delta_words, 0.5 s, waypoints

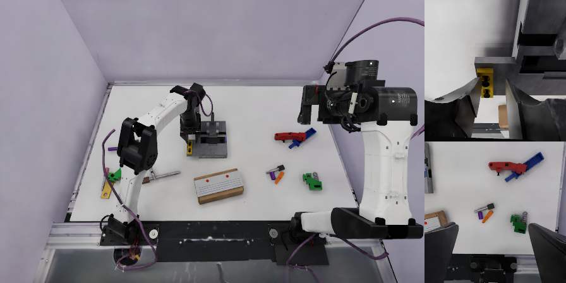R 317 511 388, 0 78 63, 100 -1 1, 90. L -83 796 483, 3 100 5, 100 -3 2, 34. Camera 853, 1 86 51, 100 -1 0

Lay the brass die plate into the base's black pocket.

R right 0 L left 8 up 18 near 17 tipnear 4 tipleft 2 open 1
